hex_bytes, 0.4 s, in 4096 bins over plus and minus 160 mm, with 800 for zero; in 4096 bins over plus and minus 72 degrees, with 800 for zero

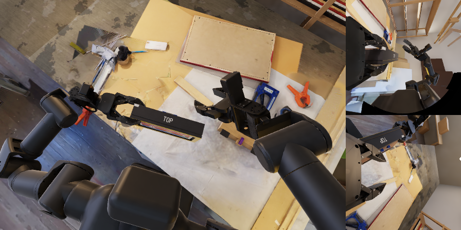R 126 621 259, -41 71 57, 82 2 56, 78. L -111 668 206, 96 3 -27, -27 2 -96, 56. Camera 957, 1 96 29, 100 -1 0

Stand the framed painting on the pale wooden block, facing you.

82D3D87D39AC77A5C8462800800800800800800DB8
